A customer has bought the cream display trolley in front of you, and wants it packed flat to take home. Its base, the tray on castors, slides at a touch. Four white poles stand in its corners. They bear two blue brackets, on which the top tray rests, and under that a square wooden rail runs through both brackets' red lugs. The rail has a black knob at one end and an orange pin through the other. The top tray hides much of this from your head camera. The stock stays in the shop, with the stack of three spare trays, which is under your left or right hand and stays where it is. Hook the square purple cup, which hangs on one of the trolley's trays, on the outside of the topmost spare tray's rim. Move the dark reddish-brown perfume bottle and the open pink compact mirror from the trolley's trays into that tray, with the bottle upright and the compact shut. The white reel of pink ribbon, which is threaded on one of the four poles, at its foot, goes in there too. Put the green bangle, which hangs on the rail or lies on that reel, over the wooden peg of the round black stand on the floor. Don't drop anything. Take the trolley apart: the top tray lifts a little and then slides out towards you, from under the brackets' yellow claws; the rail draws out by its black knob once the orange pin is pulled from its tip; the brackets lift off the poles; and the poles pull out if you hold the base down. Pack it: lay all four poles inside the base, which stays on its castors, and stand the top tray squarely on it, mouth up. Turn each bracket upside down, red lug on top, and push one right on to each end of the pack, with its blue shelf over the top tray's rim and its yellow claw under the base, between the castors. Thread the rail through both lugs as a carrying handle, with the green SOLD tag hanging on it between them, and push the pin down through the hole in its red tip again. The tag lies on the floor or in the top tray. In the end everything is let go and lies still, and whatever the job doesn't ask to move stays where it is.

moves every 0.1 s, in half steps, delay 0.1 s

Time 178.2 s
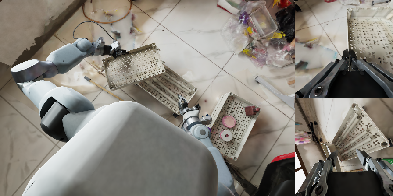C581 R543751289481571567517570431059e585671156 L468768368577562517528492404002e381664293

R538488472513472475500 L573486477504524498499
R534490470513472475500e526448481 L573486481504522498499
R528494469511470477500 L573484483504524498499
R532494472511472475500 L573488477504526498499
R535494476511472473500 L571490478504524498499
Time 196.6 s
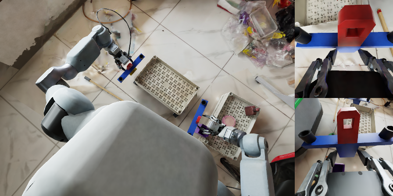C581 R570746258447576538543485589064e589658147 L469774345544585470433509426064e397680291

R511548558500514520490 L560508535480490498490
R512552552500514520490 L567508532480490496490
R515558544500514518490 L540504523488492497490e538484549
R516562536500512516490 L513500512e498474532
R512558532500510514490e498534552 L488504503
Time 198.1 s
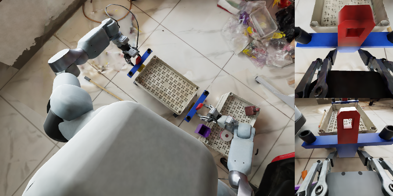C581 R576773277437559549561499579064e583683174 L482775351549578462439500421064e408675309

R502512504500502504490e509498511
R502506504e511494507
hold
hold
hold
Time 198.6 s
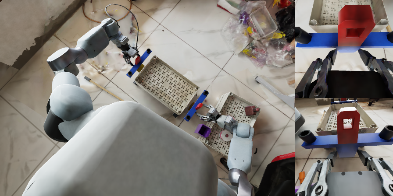C581 R576775278436558550562500579064e583683176 L481775351549579462439500421064e408674309

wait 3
R495500505 L504500497
R491500509 L509502493
R489500509 L509502491
R487500508500500498490 L508504487
R487500508 L508506485e491490505
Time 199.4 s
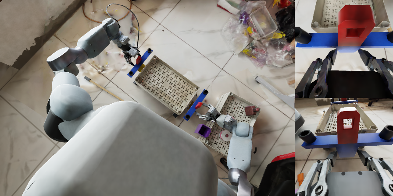C581 R575775279436558550562499579064e583684176 L483775351549579463439500421064e408674309

R485500504 L506506485500502502490e491488507
R483502504 L503504488
R483504504 L509500491
R483502504 L509500493
R485504504 L507502491
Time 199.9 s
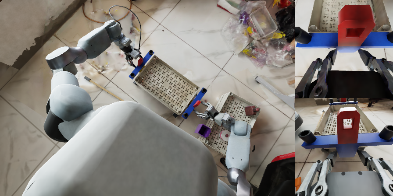C581 R572774282437559551562499579064e583684176 L485775349549579463439500421064e407673310

R485504506 L508504487
R485502506 L508504487
R485502506 L508504487e495492505
R485502506 L510504487e495490505
R485502506 L507502489
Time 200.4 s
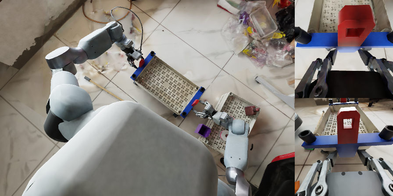C581 R570775283437559551562499579064e582685176 L488776346548579462439500421064e406672310

R485502506 L509500491
R485502506 L509500491
R485502506 L509502491
R485502506 L509502489
R485502506 L512502487
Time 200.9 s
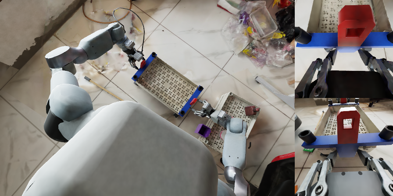C581 R567775285437559551562499579064e581686177 L490776345548579463439500421064e406672310

R487500507 L512502485
R485502506 L512502485
R483502508 L514502486
R483500506 L514500488
R490500503 L509500491e498496504
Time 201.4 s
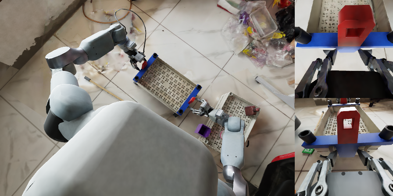C581 R565775287437559550562499579064e580686177 L492776344548580463439500421064e406672310

R492500503 L507500491e498494504
R492500503 L507500491
R492500501 L507500491
R492500501 L507500491
R494500503 L507500491
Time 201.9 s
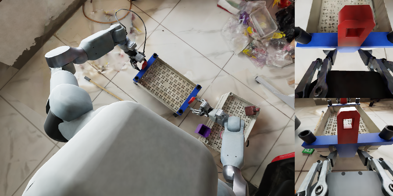C581 R565775287437559550562499579064e580686178 L492776344548580463439500421064e405671310

R494500503 L507500491
R492500501 L507500491
R497500508500494500490 L504500484500496498490
R502500516500488500490 L499500478500490498490
R508500521500486500490 L496500469498488498490
R508500521500486500490 L498498469498488498490
R508500519500486500490 L498498469498488498490
R508500519500486502490 L498498469498488498490
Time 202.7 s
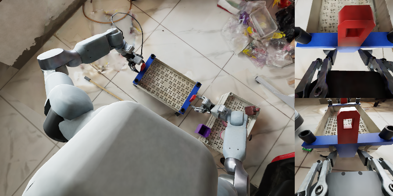C581 R567775291433560544554499584064e583687186 L489776340551580469447500415064e399670307

R503500512500492502517 L503498478498494498518
R497502506500498500517 L508498487498500498518
R494500501500500500515 L507498491498502498515
R494500499500498500505 L505500491498502498505
R494502497 L505500493
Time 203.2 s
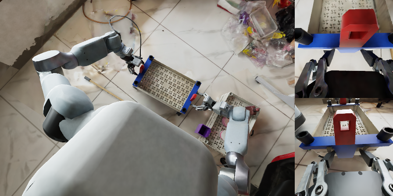C581 R568775293431559541550499586079e584687192 L488776338552580471451500413079e395669305

R494502497 L505500493
R496502498 L505500493
R496502498 L505500493
R494502497 L505500493
R510482487 L490472501
R525460477 L475444509
R522450464498500500500e536464450 L452450512504500502462
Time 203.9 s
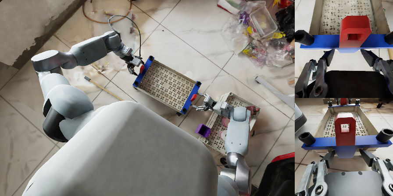C581 R569772292430559541549499587079e585686190 L488772337553579469450500413080e393667305

R514456451496502500500e536458438 L434476510505500509462
R490468432492500499500 L422500497505500511472
R474474428492500499500 L420506494505500511490
R474476434494500497500 L424508495505500511500
R473480436493502495500 L426510495507500511500
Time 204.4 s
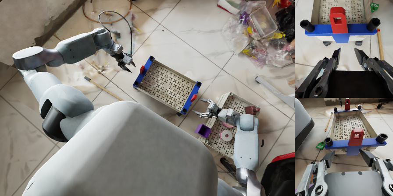C581 R569762279431561540551502586079e591677175 L472768338549583472450500413043e384657304

R470484432493504495500 L424512495507500511500
R466486433492502497500 L422514493507500511500
R460498435491504493500e507452440 L424516495507500511500
R455504440491506489500e505450442 L420518492507500513500e474468485
R451508436491502491500 L424516493507500513500
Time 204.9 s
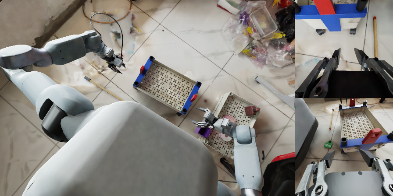C581 R563759266437567539556503583079e592666159 L456770337542588477450501413043e377648301

R445514441489502489500 L424516493507500513500
R448520447490506485500 L420516494508500513500
R443518453492504487500 L422516493507500513500
R441526459490504487500 L421518488507502513500
R437534468490504483500 L419518490507502513500
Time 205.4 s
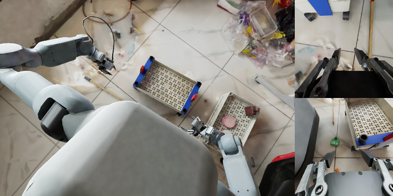C581 R551764254448577536560503580079e590659149 L439774336534592482450502413043e372640300

R435532472490502485500 L421516490506502515500
R432532480490504487500 L422516493506500515500
R437536488490506483500 L420516492506500515500
R435536488490504485500 L419516490506502515500
R436536494489506489500 L421514490506502515500
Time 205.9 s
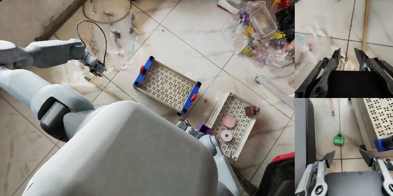C581 R537773249463588531564499577079e584665148 L422777334525596488450502413043e370633299

R442538499490508487500 L422512493506502515500
R443540507490508487500 L420512492508502517500
R440540509487508488500 L418512492508502517500
R467526506493504495500e450540510 L449508492503502510500
R488510499 L452508496503502510500
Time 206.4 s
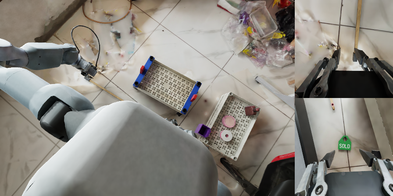C581 R523782251475593525569499573079e572678152 L406780332514599493449501414043e369628300

R509506493 L447508502507502511500
R505504495 L442508499507500511500
R503504494e477504489 L458504497503500508500
R503504494e471506486 L466502500503502508500
R501504494 L465502504503502508500
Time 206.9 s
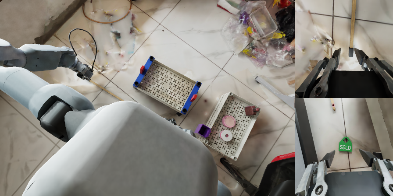C581 R522782251475594525568499573079e568680151 L398782331509600496448501414043e369626300

R505504495 L466502500503502508500
R505504495 L470502500503502506500
R503504494e471506488 L469502502503502506500
R500502496e465506488 L471502503503502506500
L471502503503500506500
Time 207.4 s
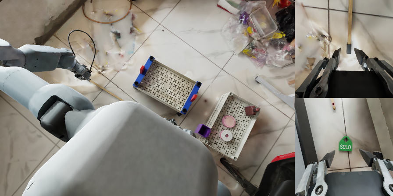C581 R523783251475594524568499573079e564681150 L394783331505600497448501415043e369625300

L471500503501500506500
L477500503
Re483504494 L483498504
Re483504494 L487498505
L488498503
